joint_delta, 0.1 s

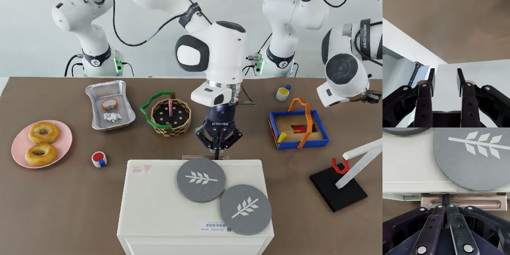R joints 49 29 -12 -82 -21 131 53, 639 58 186, 48 -3 -88, -2 -100 3, 0. L joints -31 -4 23 -125 36 92 20, 409 546 177, -38 60 -70, -65 -72 -26, 34. Camera 1059 -40 887, -59 4 -80, 2 100 3

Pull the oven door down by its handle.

R512489492461462547537501 L500500500500500500500499
